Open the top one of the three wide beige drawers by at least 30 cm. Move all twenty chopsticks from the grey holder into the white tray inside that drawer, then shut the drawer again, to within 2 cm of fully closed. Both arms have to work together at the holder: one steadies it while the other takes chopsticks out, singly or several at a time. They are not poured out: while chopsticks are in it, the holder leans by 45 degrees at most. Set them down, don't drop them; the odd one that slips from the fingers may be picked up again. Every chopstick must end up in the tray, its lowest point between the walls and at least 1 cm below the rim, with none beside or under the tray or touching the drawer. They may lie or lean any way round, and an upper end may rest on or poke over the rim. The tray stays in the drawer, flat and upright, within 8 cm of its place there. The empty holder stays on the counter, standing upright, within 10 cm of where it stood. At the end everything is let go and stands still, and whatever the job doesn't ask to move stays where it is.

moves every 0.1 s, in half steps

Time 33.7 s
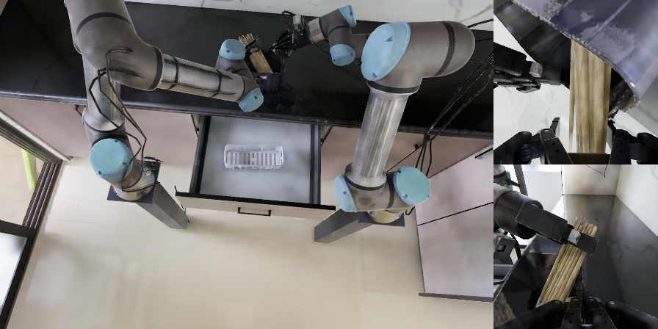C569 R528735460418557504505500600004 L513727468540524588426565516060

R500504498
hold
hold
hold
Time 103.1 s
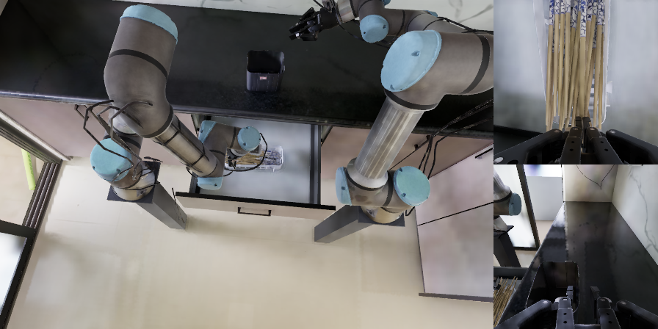C569 R547712459418557504505500600026 L487789372475594522490520402004

L500506498500500500516
L500502498500500500516
L500502498500500500506
hold
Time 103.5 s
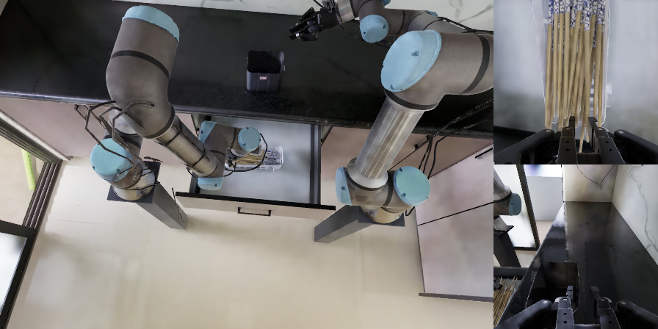C569 R547712459418557504505500600026 L487790371475594522490520403020

hold
hold
hold
hold
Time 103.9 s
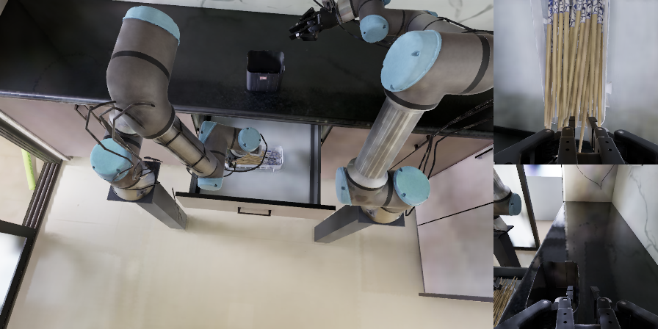C569 R547712459418557504505500600026 L487790371475594522490520403020

hold
hold
L504488497
L506476497
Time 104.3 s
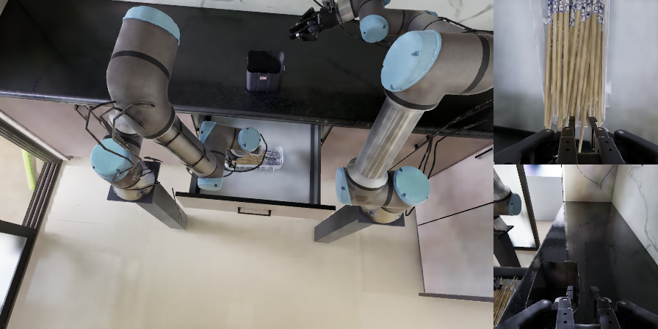C569 R547712459418557504505500600026 L487790371474594522490520403020

L509464495
L513456492
L513452490
L513452490
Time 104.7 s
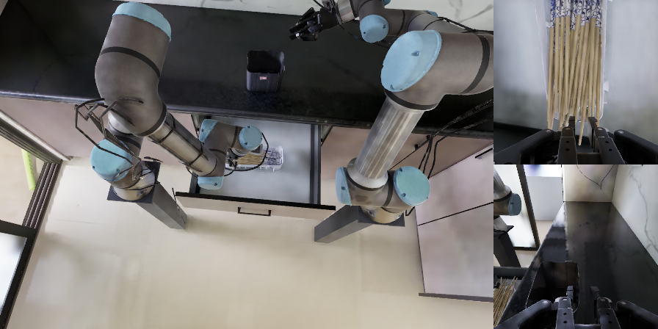C569 R547712459418557504505500600026 L488785370474594522490520403020

L513450490
L515450490
L511450489500500500490
L508450487500500500490
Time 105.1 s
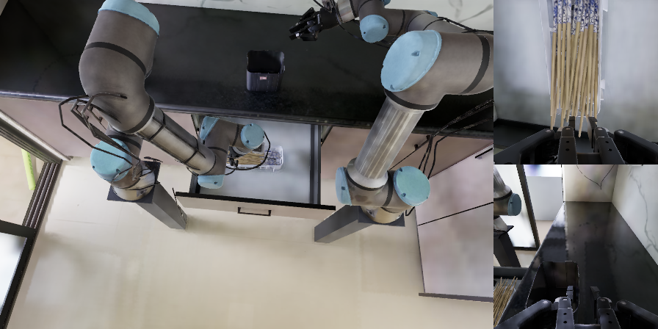C569 R547712459418557504505500600026 L489780369474594522490520403020

L504450487500500500490
L504450485
L502450486
L502450486
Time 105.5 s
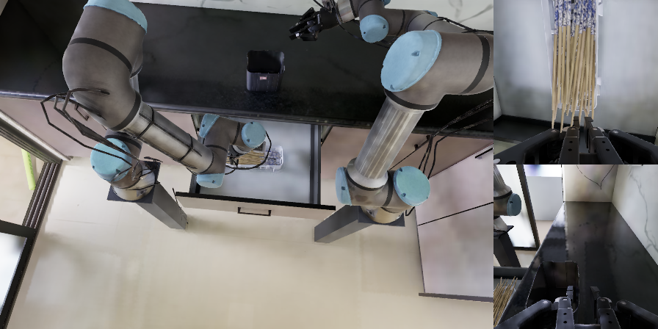C569 R547712459418557504505500600026 L489774368474594522490520403010

L502450486
L500450486
L500460488
L500460486500500498490
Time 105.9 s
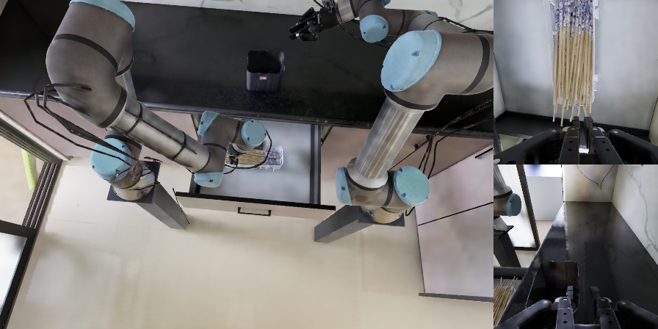C569 R547712459418557504505500600026 L489769366474594522490520403010

L500460484500500498490
L502458482500500498490
L501456480
L501454480
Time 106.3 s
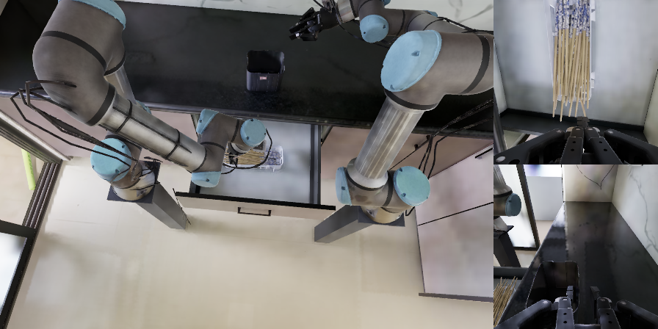C569 R547712459418557504505500600026 L489764364474594522490520403000

L501454478
L500464484
L500474488
L501484494
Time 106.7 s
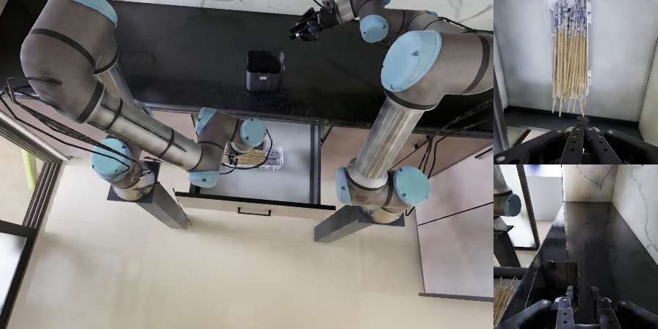C569 R547712459418557504505500600026 L489760362475594522490520403000

L501492496
L502494498
L502496500
hold
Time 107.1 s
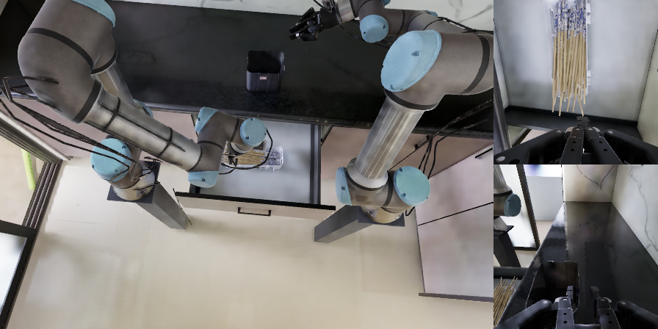C569 R547712459418557504505500600026 L489759362475594522490520402000

hold
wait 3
L503504492502500500500
L510506468508502499500
L519510433516504496500
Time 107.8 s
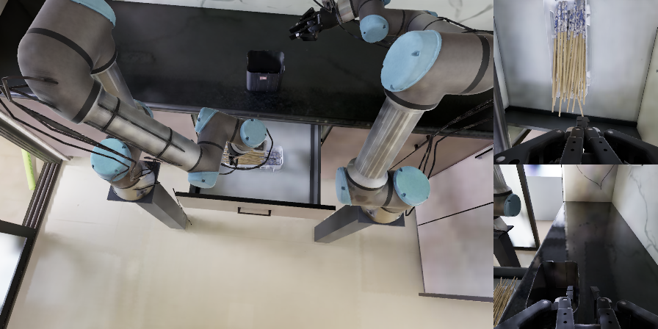C569 R547712459418557504505500600026 L489759360475594523490521403000

L528516391523506493500
L531520353531508488500
L528522319536510481500
L521524295539512475500
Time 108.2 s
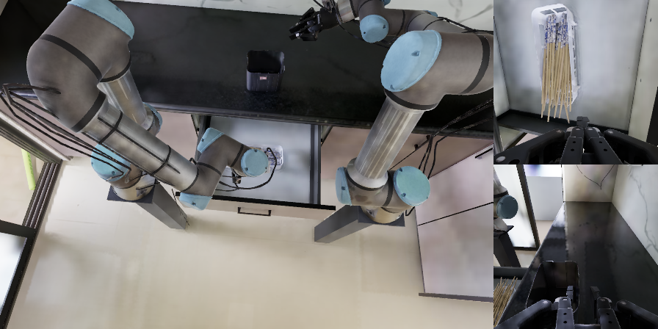C569 R547712459418557504505500600026 L493760348479592532489530405000

L510524283538514469500
L495522283533514463500
L483520296529514462500
L477516326522514465500
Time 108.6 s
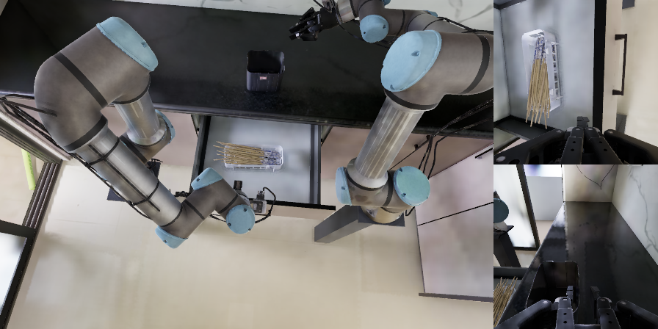C569 R547712459418557504505500600026 L494763319495588548489547413000

L476512368516510472500
L482508414510508481500
L487506451507504489500
L493504475503502496500
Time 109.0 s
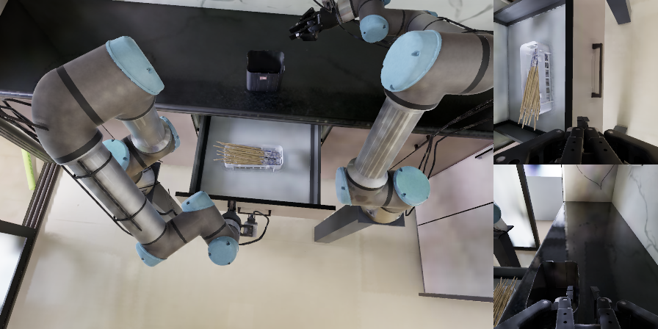C569 R547712459418557504505500600026 L492764307505585552491553415000

L496502488
L497502494
hold
hold
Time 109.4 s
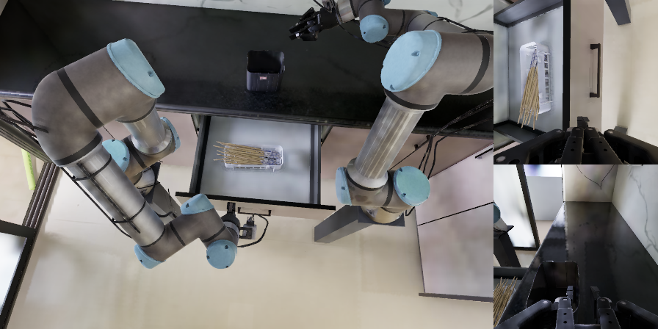C569 R547712459418557504505500600026 L491765306505585553491553416000

hold
L500512502504500499500
L501522504508500499500
L501534506510500499500
L503540508512500498500
L503544508514500498500
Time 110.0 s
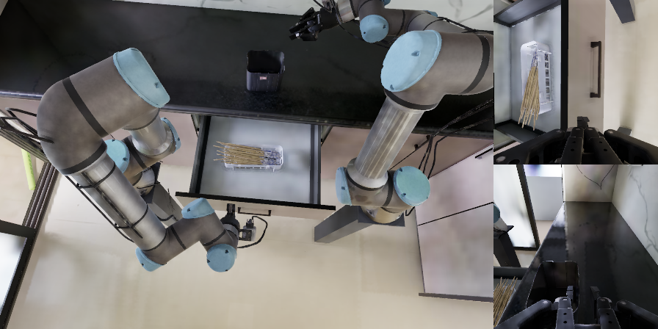C569 R547712459418557504505500600026 L491768306506582556491557418000

L503546510516500498500
L503548510516500498500
L503548508516500498500
L503538506512500498500
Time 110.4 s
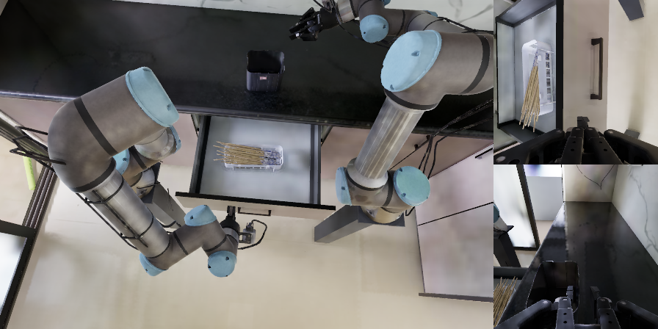C569 R547712459418557504505500600026 L491773307506579561491561422000

L501536510512500498500
L502536516512502496500
L503538520514502496500
L503540524514500498500
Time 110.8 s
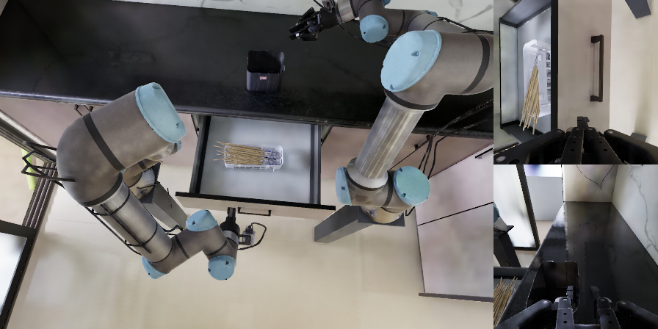C569 R547712459418557504505500600026 L492778309507575566492566425000

L503542526516500498500
L503542526516500498500
L505542526516500498500
L505542526516500498500
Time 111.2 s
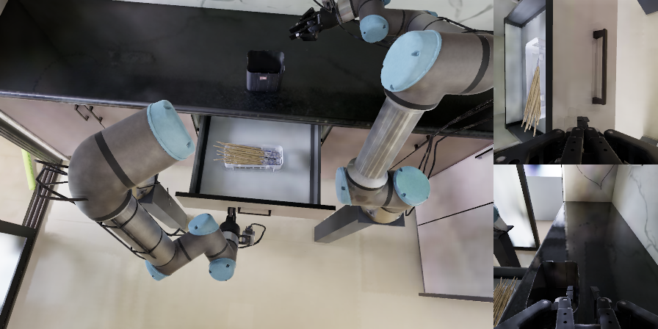C569 R547712459418557504505500600026 L492783312508570571492571430000

L505532520512500498500
L503524520508500499500
L503516520
L503510522
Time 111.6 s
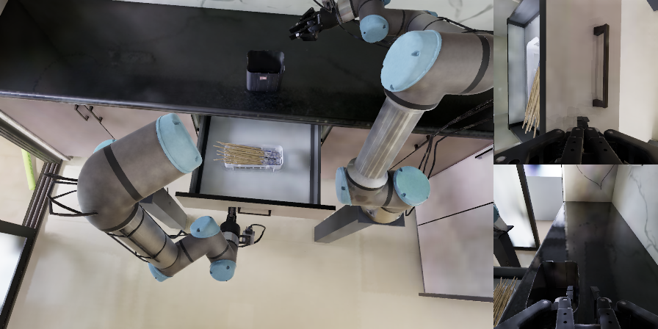C569 R547712459418557504505500600026 L492786314508567573492574433000

L503508526504500499500
L503506526
L503506526
L503506526
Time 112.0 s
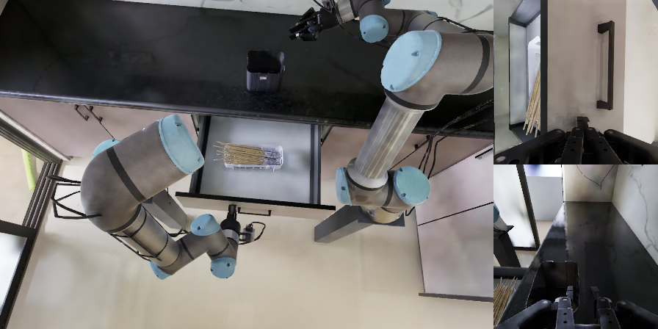C569 R547712459418557504505500600026 L493787316508567574493575434000

L504506528504500499500
L503504536
L504504542
L504502546504500499500
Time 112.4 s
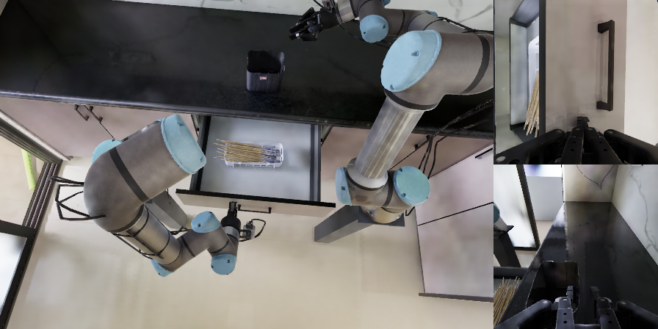C569 R547712459418557504505500600026 L493788320508566575493576435000

L505500550
L505500552504500499500
L505500554
L505500554504500499500
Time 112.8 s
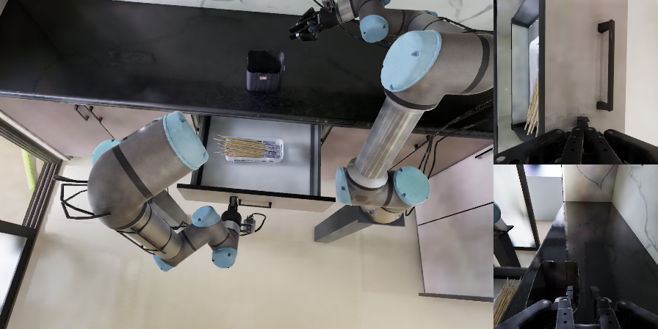C569 R547712459418557504505500600026 L494788326509564576493576436000

L505500550
L505500550504500499500
L505500550
L505500552504500499500
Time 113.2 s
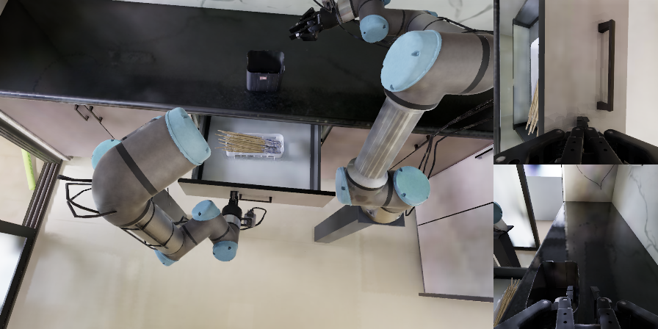C569 R547712459418557504505500600026 L494788331509563577493577437000

L505500552
L505500554506500499500
L505500554
L505500554
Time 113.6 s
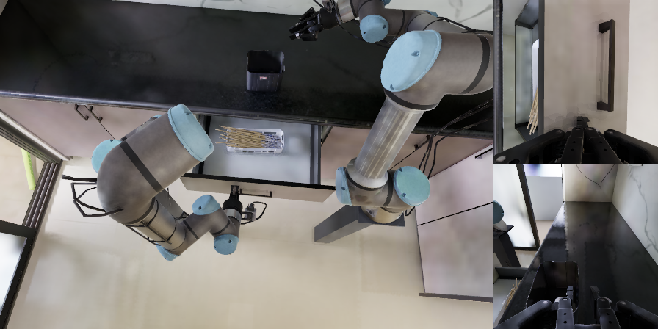C569 R547712459418557504505500600026 L495788337509562578493578438000

L505500550
L505498550504500501500
L505498550
L505498552
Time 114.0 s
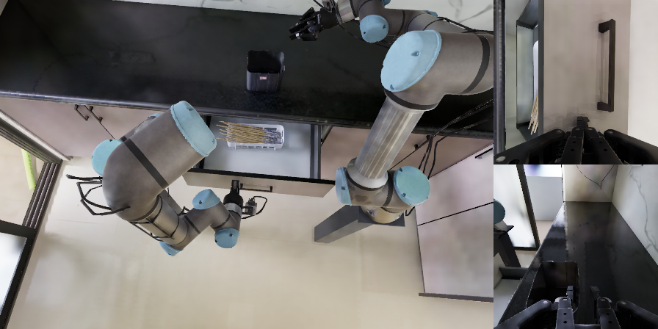C569 R547712459418557504505500600026 L496788343509561579493579439000

L505500552504500499500
L505500554
L505500554504500499500
L505500554
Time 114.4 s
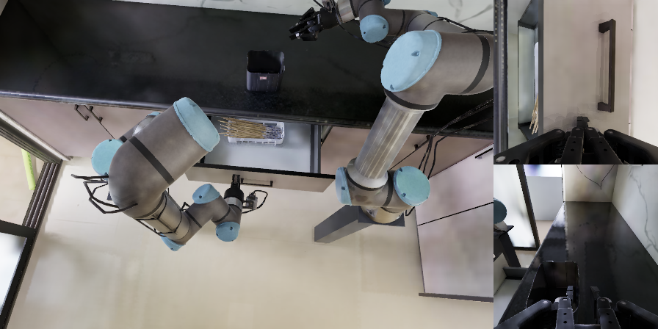C569 R547712459418557504505500600026 L496788348509560580493580441000

L505500550504500499500
L505500550
L505498550504500499500
L505498550506500499500
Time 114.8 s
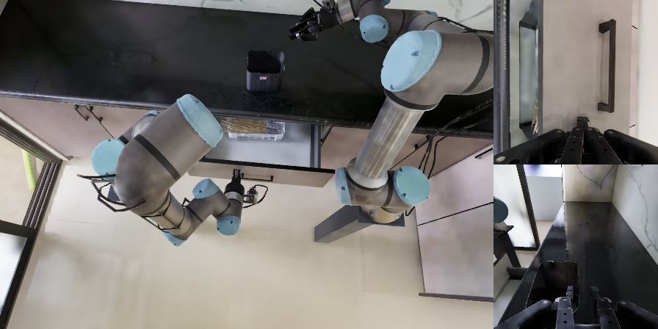C569 R547712459418557504505500600026 L497788354509559580493581442000

L505498552
L505500552
L505500554
L505500554504500499500
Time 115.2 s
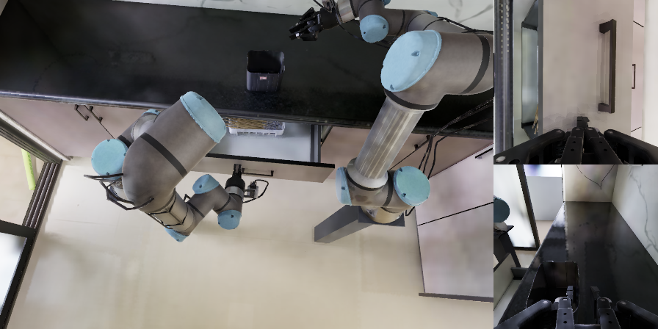C569 R547712459418557504505500600026 L498788360510557581494582443000

L505500550
L505498550
L503498550504500499500
L503498550
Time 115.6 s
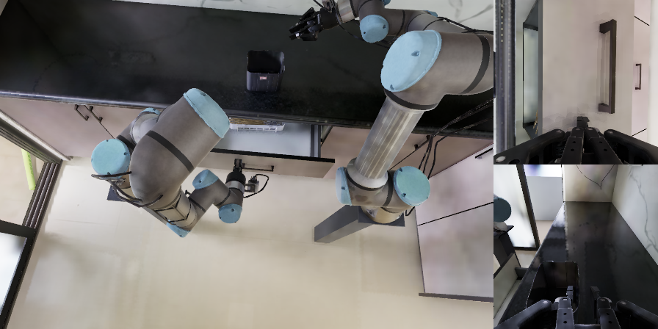C569 R547712459418557504505500600026 L498788365510556582494583444000

L503498552506500499500
L503500552
L503500554
L503500554504498501500
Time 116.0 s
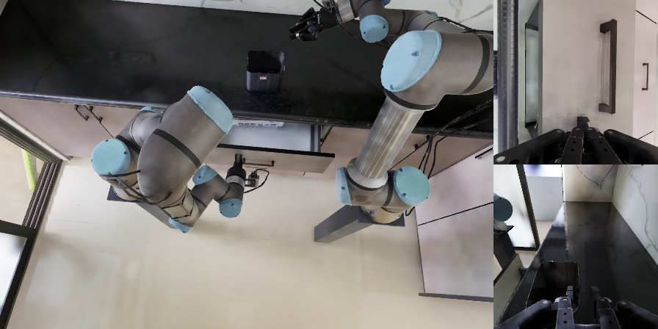C569 R547712459418557504505500600026 L499788370510555583494584446000

L505500550
L504498548504498501500
L504498548
L505498550504500499500
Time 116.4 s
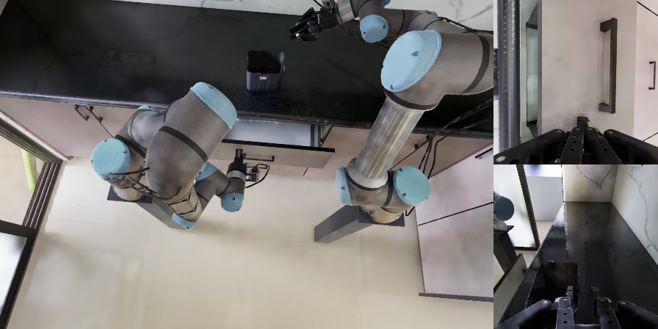C569 R547712459418557504505500600026 L499788376509554584494584447000

L505498552
L505500552504500499500
L503500554
L503500554504500499500
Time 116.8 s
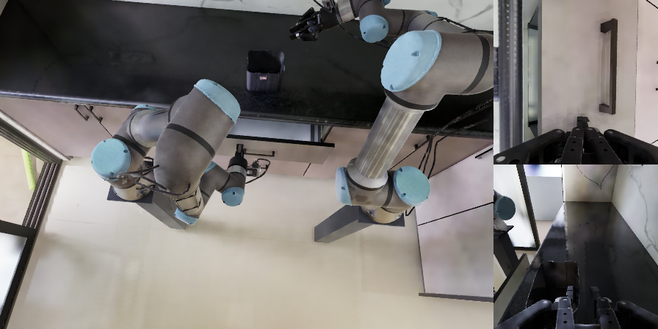C569 R547712459418557504505500600026 L500788383509552585494585448000

L503498550
L503498550504500499500
L503498550
L503498550506500499500
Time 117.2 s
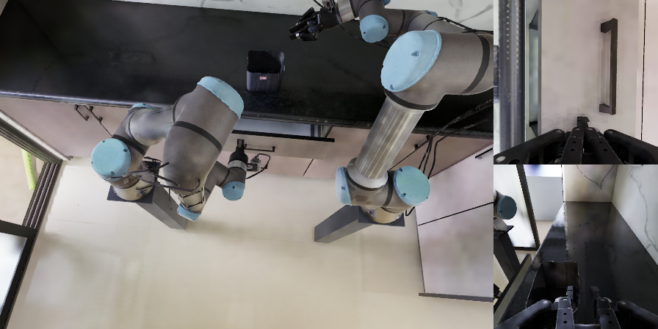C569 R547712459418557504505500600026 L501788388510551585494586449000

L503498552
L505498552
L505498552
L505500552504500499500
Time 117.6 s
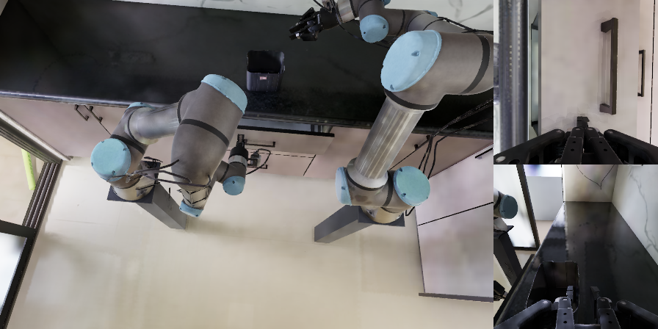C569 R547712459418557504505500600026 L501788394510550586494587451000

L504500548
L504498546
L504498542504500499500
L503498540
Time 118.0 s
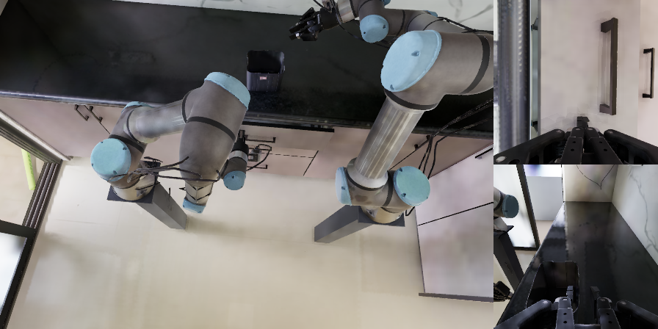C569 R547712459418557504505500600026 L502788399510549587494587452000

L503498536
L502498534
L502498530504500499500
L502498528
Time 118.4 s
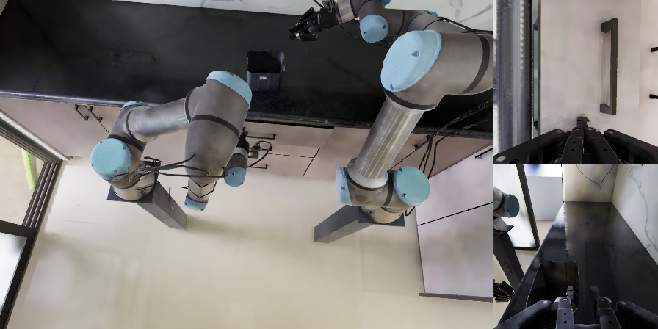C569 R547712459418557504505500600026 L502788403510548587494588453000

L501498526
L501498524
L501498520
L500498518
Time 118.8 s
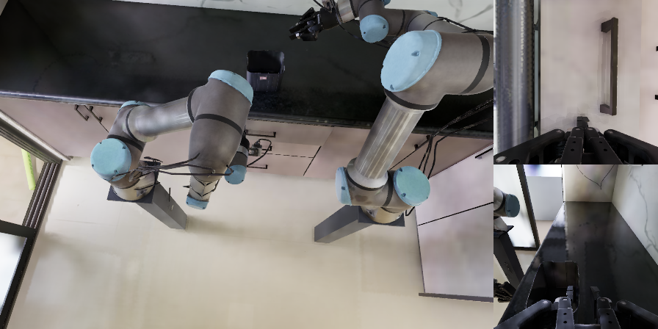C569 R547712459418557504505500600026 L503788406510547588494588454000

L500498518
L500498516
L500498516
L500498514
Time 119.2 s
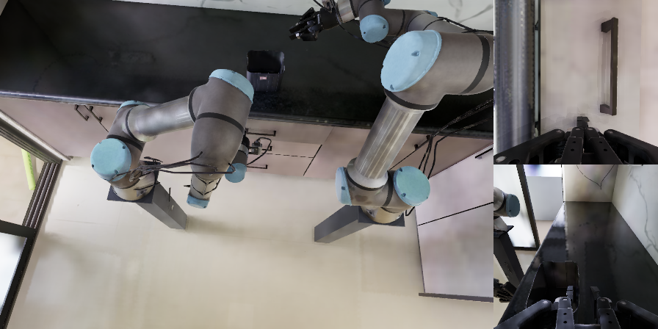C569 R547712459418557504505500600026 L503788407510547588494588454000

L500498512
L500498512502498500500
L500498512
L500498512
